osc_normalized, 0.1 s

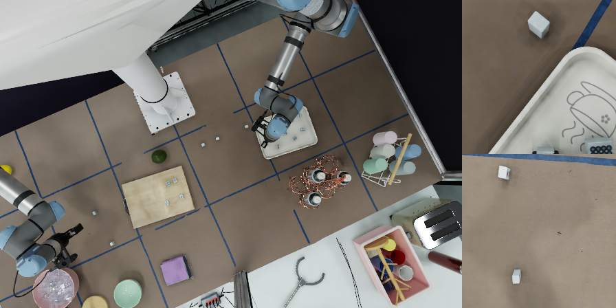R 425 -621 146, -26 -2 -97, 7 -100 0, 88. L 414 422 20, 1 0 -100, -51 86 -1, 16. Camera 521 155 1396, -8 4 -100, 42 91 0

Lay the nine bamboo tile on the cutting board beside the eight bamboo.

[0.000, 0.000, 0.000, 0.000, 0.000, 0.000, -1.00, -0.001, -0.003, 0.020, 0.000, 0.000, 0.000, 1.00]
